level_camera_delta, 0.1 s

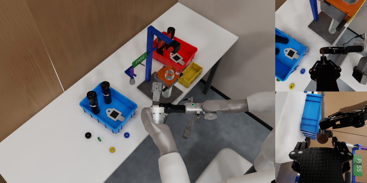R 93 1105 624, -100 0 5, -1 -98 -18, 54. L 77 1107 588, 2 87 50, 100 0 -4, 8. Camera 1183, 0 84 55, 100 0 0

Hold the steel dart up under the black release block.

R495500499500500500501 L500499500500500500492
